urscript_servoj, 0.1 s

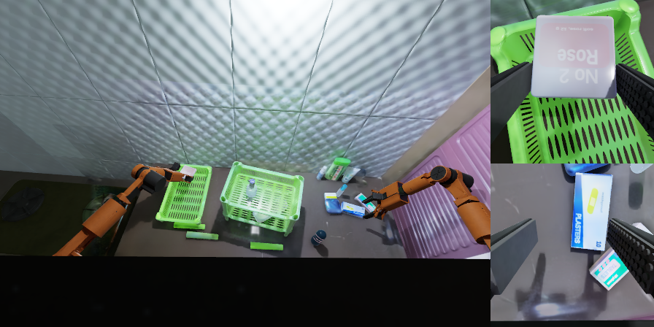R joints 130 -46 -122 -51 68 81 -86, 437 -521 81, 6 26 -97, 97 -26 -1, 63. L joints -100 -84 120 -82 -5 56 -10, 596 283 93, 49 -19 -85, -35 -94 0, 68. Torso joints 197. Base. Camera 57 0 944, 59 0 -81, 1 -100 0
servoj([2.2661, -0.8060, -2.1230, -0.8830, 1.1899, 1.4130, -1.4972]) # right
rq_move(35) # right
servoj([-1.7386, -1.4584, 2.0996, -1.4305, -0.0889, 0.9720, -0.1736]) # left
rq_move(17) # left
set_torso([0.197])
set_base([0.000, 0.000, 0.0000])

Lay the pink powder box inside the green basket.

servoj([2.2976, -0.8240, -2.1276, -0.7995, 1.1862, 1.3918, -1.5245]) # right
rq_move(40) # right
servoj([-1.7489, -1.4604, 2.0960, -1.4158, -0.0903, 0.9679, -0.1738]) # left
rq_move(29) # left
set_base([0.000, 0.000, -0.0001])
